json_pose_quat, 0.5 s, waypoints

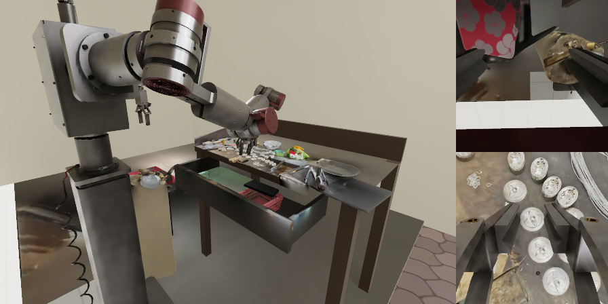R 572 -109 167, 27 45 -85, 86 -51 0, 27. L 323 466 259, 2 -1 -100, -1 -100 1, 82. Camera -225 -849 517, 65 70 -31, 73 -68 -1
{"right": {"position": [0.572, -0.109, 0.167], "rotation": [0.135, -0.835, -0.478, -0.238], "gripper": 0.027}, "left": {"position": [0.323, 0.466, 0.259], "rotation": [0.005, 1.000, -0.004, 0.008], "gripper": 0.082}}

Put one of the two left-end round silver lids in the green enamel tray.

{"right": {"position": [0.563, -0.104, 0.193], "gripper": 0.024}}
